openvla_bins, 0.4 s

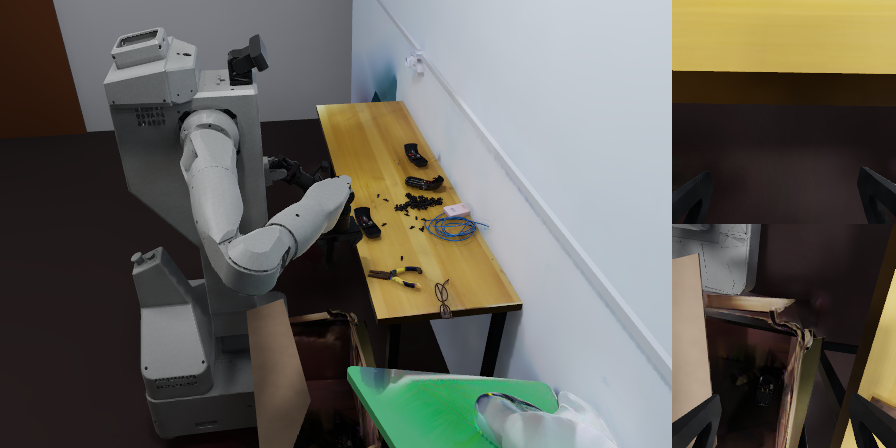R 4 72 1696, -4 75 67, 96 -15 23, 79. L -30 -104 2180, 77 45 45, 16 55 -82, 89. Camera 1090, 0 -83 -56

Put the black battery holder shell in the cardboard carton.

167 89 171 150 119 129 225 128 128 128 128 128 128 252
